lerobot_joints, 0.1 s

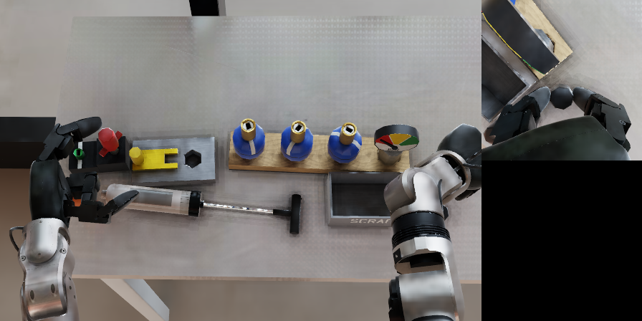R joints -36 -15 2 44 -47 52 -1, 351 -258 27, 16 20 -96, 74 -67 -2, 28, tips -12 65 128, -13 101 126, -47 42 59. L joints 1 16 15 -9 -14 21 -5, 313 187 156, 50 -86 -2, 86 50 0, 96, tips 17 29 123, 16 142 132, 45 42 56. Camera 8 -4 865, 39 4 -92, 2 -100 -3
{"right_j1.pos": -36.4, "right_j2.pos": -14.9, "right_j3.pos": 1.6, "right_j4.pos": 43.7, "right_j5.pos": -46.6, "right_j6.pos": 52.0, "right_j7.pos": -1.0, "right_grip.pos": 29, "right_thumb_x.pos": -11.8, "right_thumb_y.pos": 65.1, "right_thumb_z.pos": 128.2, "right_index_x.pos": -12.5, "right_index_y.pos": 101.3, "right_index_z.pos": 125.8, "right_middle_x.pos": -47.4, "right_middle_y.pos": 42.1, "right_middle_z.pos": 59.2, "left_j1.pos": 1.0, "left_j2.pos": 16.4, "left_j3.pos": 14.8, "left_j4.pos": -8.7, "left_j5.pos": -14.0, "left_j6.pos": 21.1, "left_j7.pos": -4.6, "left_grip.pos": 100, "left_thumb_x.pos": 17.1, "left_thumb_y.pos": 29.3, "left_thumb_z.pos": 123.2, "left_index_x.pos": 16.4, "left_index_y.pos": 142.4, "left_index_z.pos": 131.7, "left_middle_x.pos": 45.1, "left_middle_y.pos": 41.9, "left_middle_z.pos": 55.5}

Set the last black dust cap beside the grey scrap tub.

{"right_j1.pos": -37.5, "right_j2.pos": -14.1, "right_j3.pos": 0.2, "right_j4.pos": 48.8, "right_j5.pos": -45.5, "right_j6.pos": 48.9, "right_j7.pos": -5.1, "right_grip.pos": 15, "right_thumb_x.pos": -11.8, "right_thumb_y.pos": 65.0, "right_thumb_z.pos": 128.2, "right_index_x.pos": -12.6, "right_index_y.pos": 101.6, "right_index_z.pos": 125.9, "right_middle_x.pos": -47.4, "right_middle_y.pos": 42.1, "right_middle_z.pos": 59.2, "left_j1.pos": 1.0, "left_j2.pos": 16.4, "left_j3.pos": 14.8, "left_j4.pos": -8.7, "left_j5.pos": -14.0, "left_j6.pos": 21.1, "left_j7.pos": -4.6, "left_grip.pos": 100, "left_thumb_x.pos": 17.1, "left_thumb_y.pos": 29.3, "left_thumb_z.pos": 123.2, "left_index_x.pos": 16.4, "left_index_y.pos": 142.3, "left_index_z.pos": 131.7, "left_middle_x.pos": 45.1, "left_middle_y.pos": 41.9, "left_middle_z.pos": 55.5}
